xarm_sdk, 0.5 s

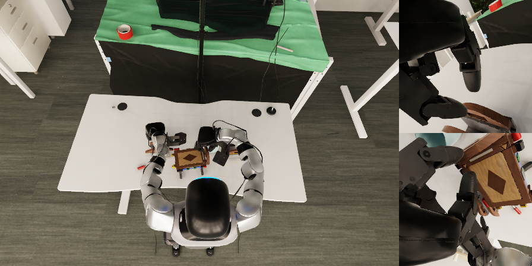R 325 -20 178, 4 -2 -100, -6 100 -2, 19, tips 4 70 130, 2 97 125, -44 44 62. L 412 208 120, 2 26 -96, -100 -6 -4, 21, tips 17 -66 129, 16 -92 131, -33 -36 59. Camera -133 37 1129, 50 -3 -87, -1 -100 2
right.set_servo_cartesian([324.8, -19.5, 178.3, -178.6, 2.2, -176.7])
right.set_gripper_position(164)
right.move_thumb(3.7, 69.6, 129.9)
right.move_index(2.1, 97.2, 125.1)
right.move_middle(-43.6, 44.5, 62.1)
left.set_servo_cartesian([411.8, 207.6, 120.0, -177.8, 15.1, -85.8])
left.set_gripper_position(179)
left.move_thumb(16.9, -66.5, 129.2)
left.move_index(16.3, -91.7, 131.4)
left.move_middle(-32.8, -36.5, 59.0)

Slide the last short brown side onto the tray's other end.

right.set_servo_cartesian([324.8, -19.6, 178.1, -178.6, 2.2, -176.7])
right.set_gripper_position(216)
right.move_thumb(3.8, 70.2, 129.7)
right.move_index(2.1, 97.1, 125.1)
left.set_servo_cartesian([412.0, 210.1, 106.3, -177.7, 15.2, -84.9])
left.set_gripper_position(243)
left.move_thumb(16.9, -66.8, 129.1)
left.move_index(16.4, -91.3, 131.3)
